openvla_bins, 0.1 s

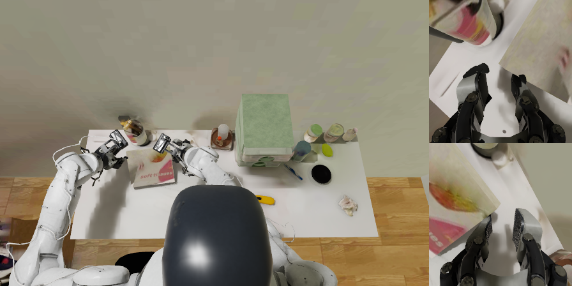R -162 20 1166, -53 -20 83, 50 -86 11, 30. L -373 45 1149, 35 -17 92, 65 76 -10, 30. Camera 1171, 2 -38 -92

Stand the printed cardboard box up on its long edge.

132 129 124 122 130 131 63 132 125 125 131 130 132 63
